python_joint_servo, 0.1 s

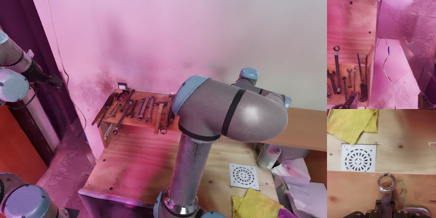R joints 63 -76 101 -113 -91 -25, 551 -443 302, -4 0 -100, 1 100 0, 14. L joints 73 -126 112 -102 -80 -16, 373 382 576, 48 2 -88, -4 100 1, 88. Camera -237 -186 1029, 76 12 -63, 15 -99 0
right.servo_j([1.108, -1.319, 1.755, -1.965, -1.588, -0.439])
right.gripper.move(0.014)
left.servo_j([1.273, -2.206, 1.954, -1.784, -1.403, -0.283])
left.gripper.move(0.088)

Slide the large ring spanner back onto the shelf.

right.servo_j([1.110, -1.303, 1.739, -1.966, -1.588, -0.440])
right.gripper.move(0.003)
